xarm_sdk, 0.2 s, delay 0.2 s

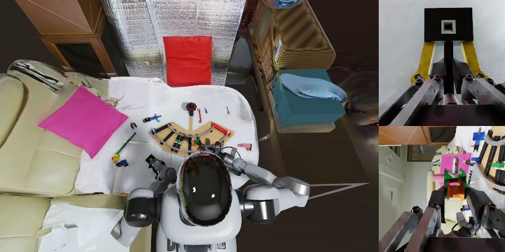R 420 -27 198, 50 86 -1, 0 0 -100, 30. L 352 276 21, 48 41 -77, 73 -68 10, 12. Camera -80 34 1396, 47 -1 -88, -2 -100 -1
right.set_servo_cartesian([420.1, -27.2, 198.2, -90.3, 0.1, -30.3])
right.set_gripper_position(258)
left.set_servo_cartesian([352.3, 275.8, 20.9, 172.5, -38.6, 52.0])
left.set_gripper_position(104)

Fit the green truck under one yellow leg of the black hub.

right.set_servo_cartesian([420.1, -27.1, 198.3, -90.4, 0.1, -30.3])
right.set_gripper_position(1)
left.set_servo_cartesian([360.7, 280.2, 52.9, 172.6, -38.6, 51.8])
left.set_gripper_position(0)
